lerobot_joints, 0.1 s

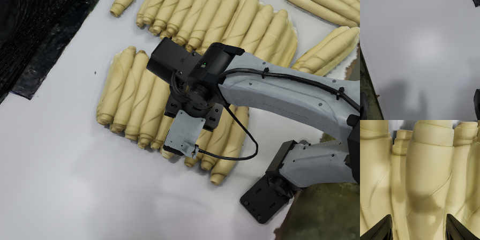R joints 15 77 47 -52 -2 -106, 228 -163 63, 13 8 -99, 85 50 15, 51. L joints 13 78 98 -84 6 10, 276 277 296, 45 0 -89, 3 -100 2, 98. Camera 61 9 796, 22 -20 -95, -66 -75 0
{"right_j1.pos": 14.5, "right_j2.pos": 76.7, "right_j3.pos": 47.5, "right_j4.pos": -52.4, "right_j5.pos": -2.4, "right_j6.pos": -105.7, "right_grip.pos": 52, "left_j1.pos": 13.2, "left_j2.pos": 77.8, "left_j3.pos": 97.9, "left_j4.pos": -84.2, "left_j5.pos": 6.4, "left_j6.pos": 10.2, "left_grip.pos": 100}

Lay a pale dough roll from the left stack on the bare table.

{"right_j1.pos": 14.6, "right_j2.pos": 76.5, "right_j3.pos": 47.3, "right_j4.pos": -51.0, "right_j5.pos": -2.5, "right_j6.pos": -105.7, "right_grip.pos": 52, "left_j1.pos": 13.2, "left_j2.pos": 77.8, "left_j3.pos": 97.9, "left_j4.pos": -84.2, "left_j5.pos": 6.4, "left_j6.pos": 10.2, "left_grip.pos": 100}
